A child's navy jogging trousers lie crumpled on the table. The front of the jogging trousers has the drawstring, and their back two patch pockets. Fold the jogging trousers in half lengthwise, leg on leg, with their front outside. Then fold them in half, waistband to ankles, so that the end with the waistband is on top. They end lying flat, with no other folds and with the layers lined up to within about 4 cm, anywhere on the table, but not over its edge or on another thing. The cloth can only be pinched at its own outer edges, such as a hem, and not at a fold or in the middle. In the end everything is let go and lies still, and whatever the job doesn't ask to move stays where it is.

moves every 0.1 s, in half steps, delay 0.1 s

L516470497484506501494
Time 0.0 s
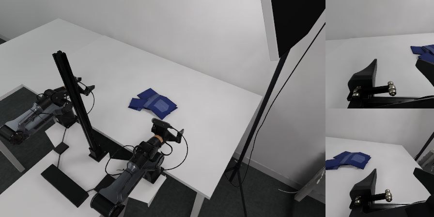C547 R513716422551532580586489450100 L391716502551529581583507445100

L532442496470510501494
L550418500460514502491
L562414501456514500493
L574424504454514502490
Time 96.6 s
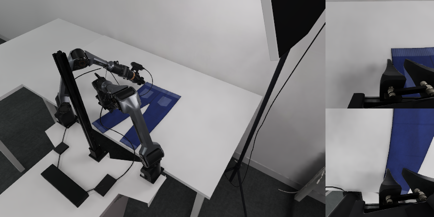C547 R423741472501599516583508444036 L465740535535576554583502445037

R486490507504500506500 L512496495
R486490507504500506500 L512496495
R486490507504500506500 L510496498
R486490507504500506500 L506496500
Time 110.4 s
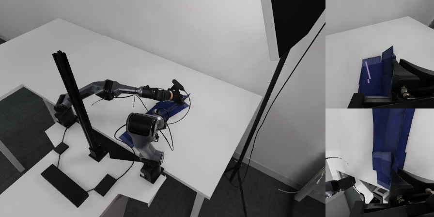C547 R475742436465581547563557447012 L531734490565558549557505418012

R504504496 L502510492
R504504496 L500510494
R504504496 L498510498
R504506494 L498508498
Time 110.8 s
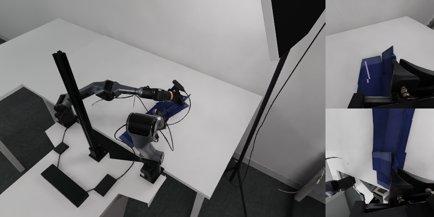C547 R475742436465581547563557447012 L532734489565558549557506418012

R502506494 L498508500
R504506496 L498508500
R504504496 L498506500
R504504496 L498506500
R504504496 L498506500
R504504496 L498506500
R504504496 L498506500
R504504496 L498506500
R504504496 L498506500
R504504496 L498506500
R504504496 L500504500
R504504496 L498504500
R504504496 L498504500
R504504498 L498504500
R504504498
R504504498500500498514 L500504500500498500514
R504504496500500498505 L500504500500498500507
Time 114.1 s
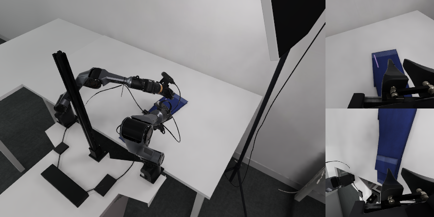C547 R481731439467583546571554454032 L513722489553566553563512423032

R523500523501480488500 L435500515495488514500
R523498527501480488500 L427500518493488516500
R530498533501476486500 L411500520491486518500
R523500523501482488500 L431502517493490514500
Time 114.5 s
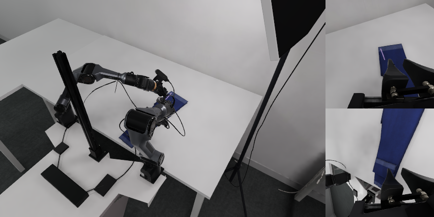C547 R486730445467584542579549463032 L500719490545571554566514426032

R523502523501482488500 L431502519493490514500
R525502527501480486500 L425502520491490514500
R532500534501476484500 L411500520489490517500
R523500525501482488500 L433504515493492512500
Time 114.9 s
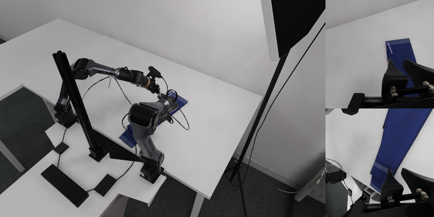C547 R490730450468586540585545472032 L489717493538576553569515429032

R523502523499482488505 L433504515492492510505
R525502527499480486505 L425504518491492510505
R532502534501476484500 L411504518489492513500
R523502525501482488500 L435504515490492508500
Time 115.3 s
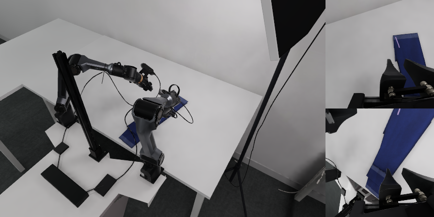C547 R494729455470587538590539481036 L477715495532580552571516432037

R521504525499480488500 L433504513490494508500
R525504529499480488500 L425506516490494506500
R530504535501476484500 L411506516488494509500
R521504525501482488500 L435506513490494506500
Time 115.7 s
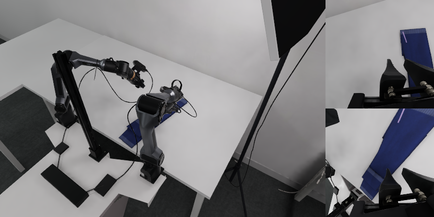C547 R497729460471589536593535489036 L468714497528582549573515433037

R521506525499480488500 L436506511490494504500
R523506529499478486500 L429506514490494502500
R528506537499476484500 L415506514490494502500
R521506525499482488500 L440506511492496502500
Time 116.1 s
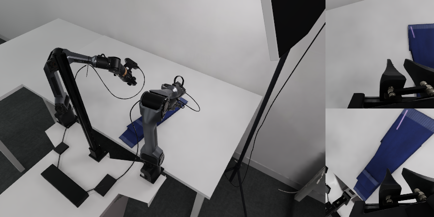C547 R502729466474590534596528499036 L454712500524585546576513436037

R521506527499480488500 L442508509492498500500
R522508531499478486500 L434508511492498498500
R528508537499474484500 L419508514492496498500
R519508527499480488500 L442508511494498498500
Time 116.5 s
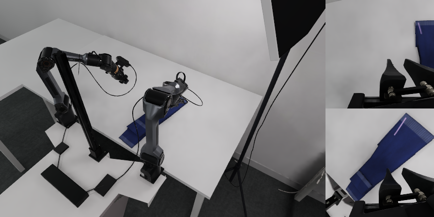C547 R506730471476592532597523507036 L444712502524587544577511437037

R519510527499480488505 L442508511494498498500
R522510531499478486505 L436508511494498496500
R528510539499476484500 L423508514494496494500
R519510527499482486500 L444510509494498496500
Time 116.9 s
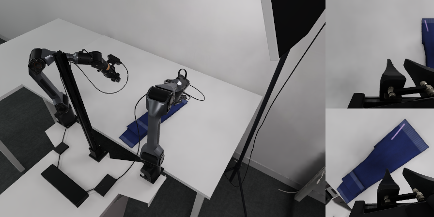C547 R511731477479593530597516519040 L431711505524587542579508439037

R519510527497482486500 L444510509496498496505
R522512533497478486500 L436510511498498494505
R528512541497476484500 L423510514500498492500
R521510529499480488500 L446510509498498494500
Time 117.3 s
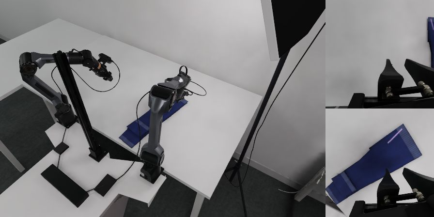C547 R515732483483595527596510528041 L419711507525587542580505441041

R521512529497480486500 L446510509500498494500
R524514533497478486500 L439510513502498492500
R528514541497476482500 L425510516502498492500
R519512529497482486500 L448510511502500494500
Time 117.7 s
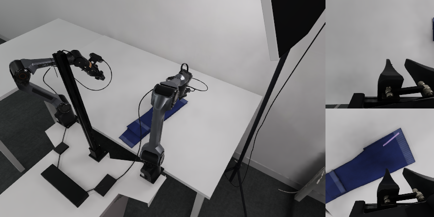C547 R519734488486596525593504537041 L407712509527586544582503443041

R519512529497482486505 L450510508504500494500
R524514535497480486505 L443510513506498492500
R528516541497478484500 L433508515506498490500
R521514529497482486500 L452506510506500492500
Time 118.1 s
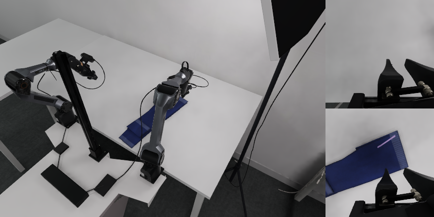C547 R524736494490597523589498545045 L396713511529584546583501445041

R517512525497484488500 L460506510506500492500
R513510523498484490500 L464508508504498494500
R513508523498486490500 L464510506504500496500
R511508519498488490500 L472510503
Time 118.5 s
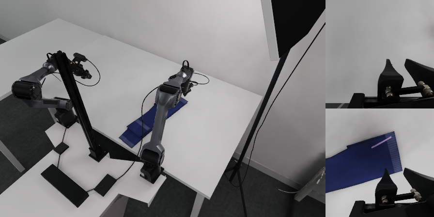C547 R527738498494597521586494551045 L389712513531581549584500446041

R507506516498490492500 L478508501502500496500
R507506512498490494500 L484508501
R505506512498490494500 L486508501500500494500
R505506512500492494500 L488508501500500494500
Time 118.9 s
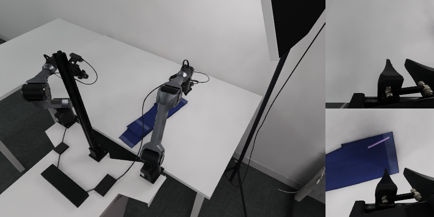C547 R529739501496598520583492556045 L384713514532579552584501446041

R504504510500492494500 L490508500500500494500
R505504512500492494500 L490508500500500494500
R502502510500494494500 L494508500
R498502506500494496500 L500506500
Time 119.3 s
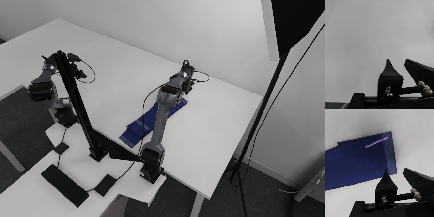C547 R530739502497598520581491558045 L381713515532578553585501447041

R496502502 L504506498
R496500502 L506506498496500494500
R496500502 L506506498496498494500
R496502502 L504506498496498494500
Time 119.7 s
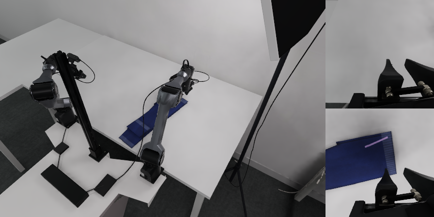C547 R530740503497598520580490559045 L381713515533578554584502446041

L504506500
L502506500
L502504500
hold
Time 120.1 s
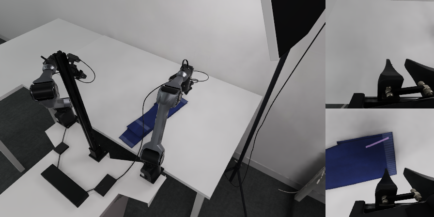C547 R530740503498598519580490560045 L381713514534577553585500447041

hold
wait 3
R496518510500496508500
R495532518503492516500
R493536522503490518500
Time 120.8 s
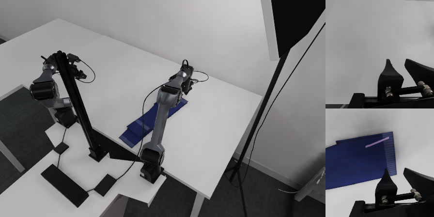C547 R530741504497598519578491561045 L381713514534578553585499447041

R495530520505492518500
R499522516507494514500
R501514514507496512500
R503510514506498510500
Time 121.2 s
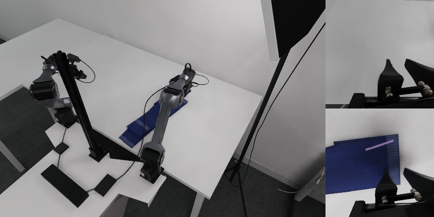C547 R528747506488597519576496565045 L381713514534578553585499447041

R505506512506500506500
R504508508504502504500
R504512506
R502518504500502504500
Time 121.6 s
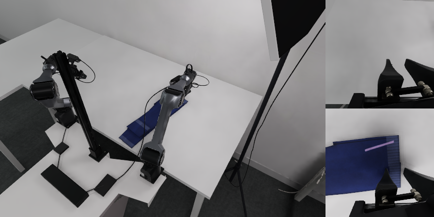C547 R528749507485597521574497567045 L381713514534578553585499447041

R504518504
R502518504500502504460
R502518502500502504460
R502518500498502504470
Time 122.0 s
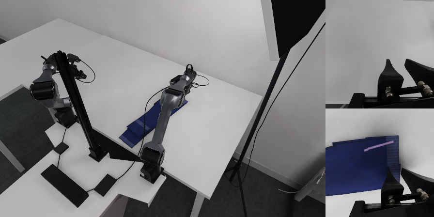C547 R528749507484596521574497567031 L381713514534578553585499447041

R502518498498502504488
R502516498498502504489
R502516498498502502489
R500514498
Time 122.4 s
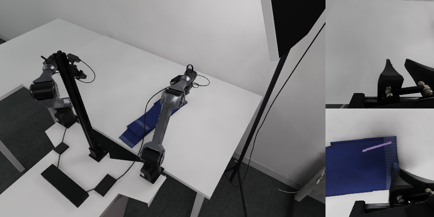C547 R528749508484596522574497567012 L381713514534578553585499447041

R500514496
R500512496
R500512496
R500512496
R500512496
R500510496
R500510496
R500512496
R500512496
R500510496
R500510496
R500510496
R500510496
R492470498506492494490
R484428499513482487490
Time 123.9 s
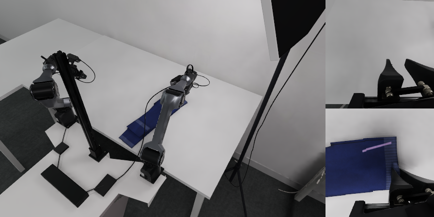C547 R528749508484596522574497567012 L381713514534578553585499447041

R478396501519472481490
R474362507525468477490
R473342517531464474490
R471340517533464474490
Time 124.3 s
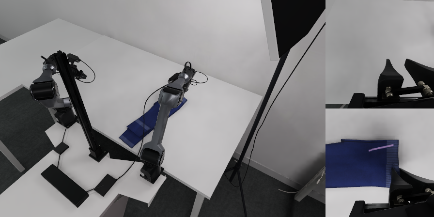C547 R526743507486596524567491574012 L381713514534578553585499447041

R471352513531464474490
R470360509531464476490
R478394505523474483490
R488424503515486487490
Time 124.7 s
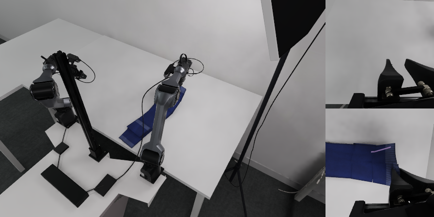C547 R521723510490593536547473584012 L381713514534578553585499447041

R492444502510494494490
R494452502510498496490
R496452502510498494490
R496450504510498494490
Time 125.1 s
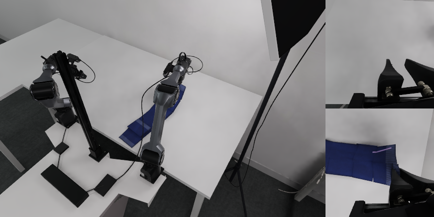C547 R520721510490592537544471585012 L381713514534578553585499447041

R498456502510498496490
R498468502508500498490
R500482502
R500494502
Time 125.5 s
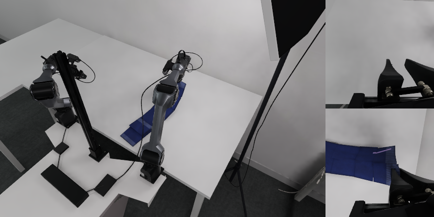C547 R520715510492591540543466584012 L381713514534578553585499447041

hold
hold
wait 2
R490472504508488494490
R478444507515476489490
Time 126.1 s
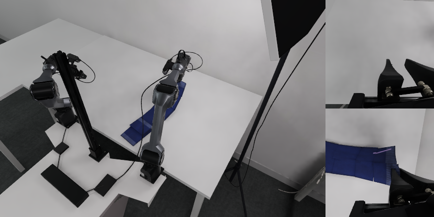C547 R520715510492591541542466584012 L381713514534578553585499447041

R470420509525468485490
R465408512529466485490
R465408512533466486490
R465414512533468488490
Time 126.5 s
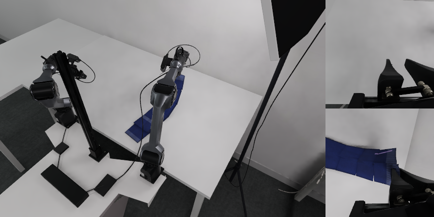C547 R517704511492587549528455585012 L381713514534578553585499447041

R461410512534470490490
R459402512536472492490
R455390512536474494490
R451376516538476494490
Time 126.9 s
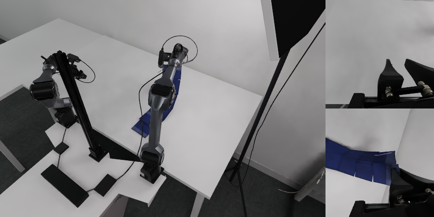C547 R511690513487577562510439578012 L381713514534578553585499447041

R447368519538478494490
R445368515534480496490
R442370511532480498490
R440376511532480500490
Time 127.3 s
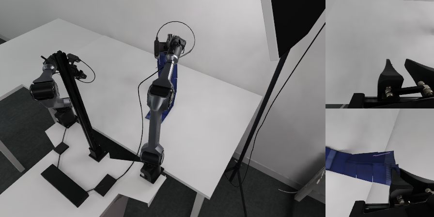C547 R502665517481560577497421561012 L381713514534578553585499447041

R445392515534486502490
R447404517536494504490
R451406520538498506490
R455394520544502506490
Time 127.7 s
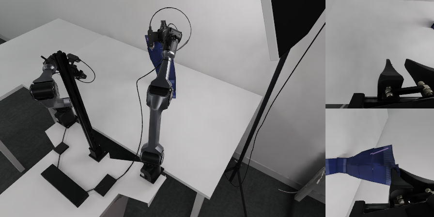C547 R494648518475546585493411546012 L381713514534578553585499447041

R457384514548504506490
R457380512550506506490
R460384510550508506490
R464390510550508506490
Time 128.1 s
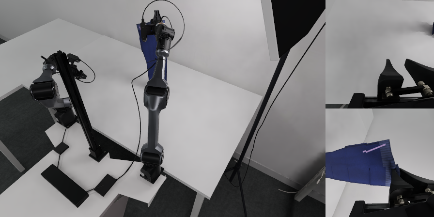C547 R485630522475521595495402521012 L381713514534578553585499447041

R480424505536508502490
R494458502520506501490
R502484500508504500490
R504496502
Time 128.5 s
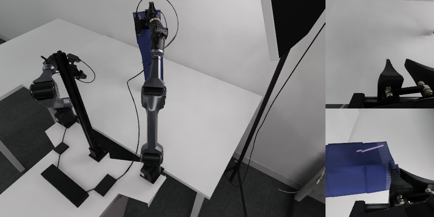C547 R481619523478504597497400503012 L381713514534578553585499447041

R506496502
R506496500
R504496500
R504498500
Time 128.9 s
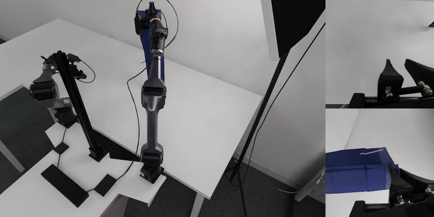C547 R481618524478503598496400502012 L381713514534578553585499447041

hold
hold
hold
hold
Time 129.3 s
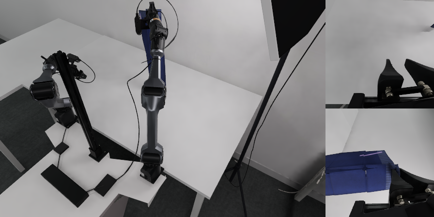C547 R482618524479503598496400502012 L381713514534578553585499447041

hold
hold
hold
hold
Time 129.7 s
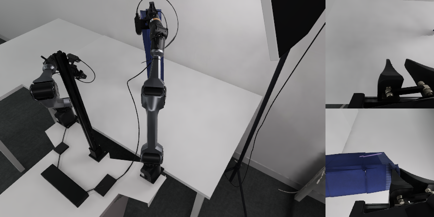C547 R482618524479503598496400502012 L381713514534578553585499447041

hold
hold
hold
hold
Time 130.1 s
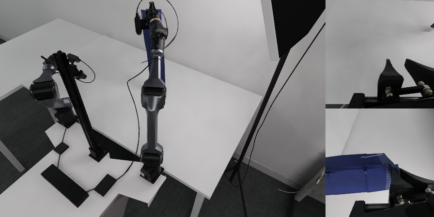C547 R482618524479503598496400502012 L381713514534578553585499447041

hold
hold
hold
hold
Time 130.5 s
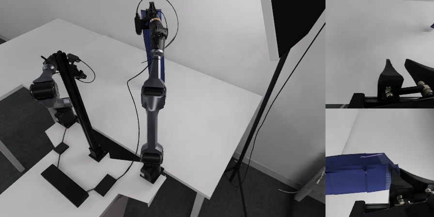C547 R482618524479503598496400502012 L381713514534578553585499447041

hold
hold
hold
hold
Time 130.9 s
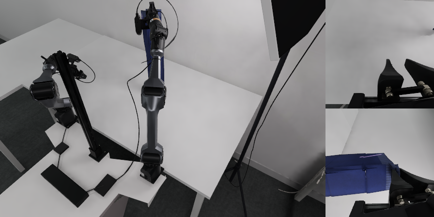C547 R482618524479503598496400502012 L381713514534578553585499447041

hold
hold
hold
hold
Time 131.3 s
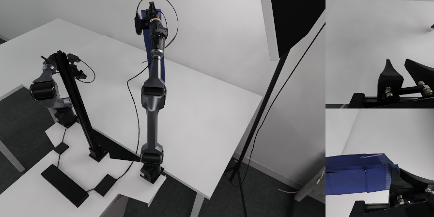C547 R482618524479503598496400502012 L381713514534578553585499447041

hold
hold
hold
hold
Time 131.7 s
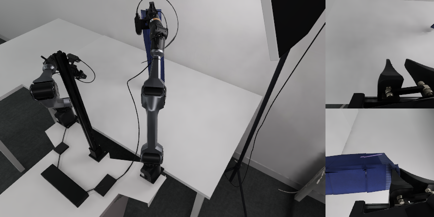C547 R482618524479503598496400502012 L381713514534578553585499447041

hold
hold
hold
hold
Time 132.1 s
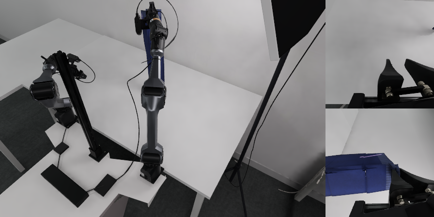C547 R482618524479503598496400502012 L381713514534578553585499447041

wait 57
R497512472492500498490
R495524446484500497490
R494532426478500495490
R495520442484500497490
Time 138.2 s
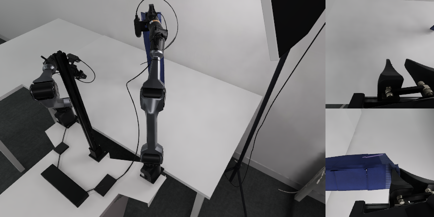C547 R481621518479508597496400507012 L381713514534578553585499447041

R495530440482500497490
R497542436480502497490
R496554428474502497490
R497540446480502497490
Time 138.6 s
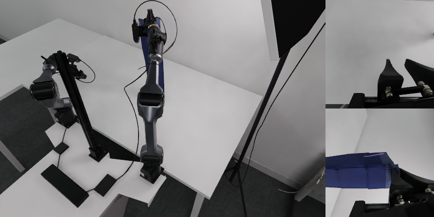C547 R480623509479515597495401514012 L381713514534578553585499447041

R497542446480500499490
R497550440478500499490
R497560430474502501490
R497546448480502501490
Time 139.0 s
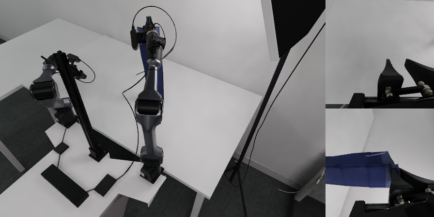C547 R479629497480525595495403525012 L381713514534578553585499447041

R499548448480502501490
R497554444478502499490
R497564432474502499490
R498548450480500499490
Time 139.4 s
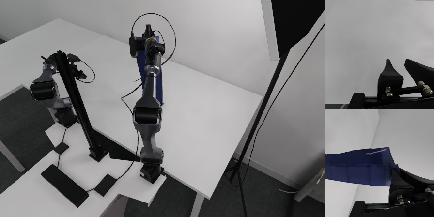C547 R479634488480532593496405532012 L381713514534578553585499447041

R497550448480500501490
R497556444478500501490
R497564432476502501490
R498550450480502501490
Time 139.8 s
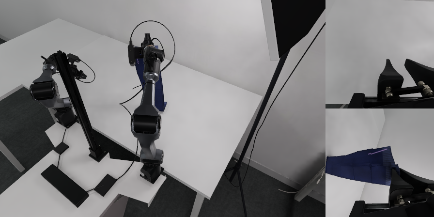C547 R478641478480541589496409541012 L381713514534578553585499447041

R500552450480502501490
R497560446478500501490
R497570434476500501490
R500554450480502501490
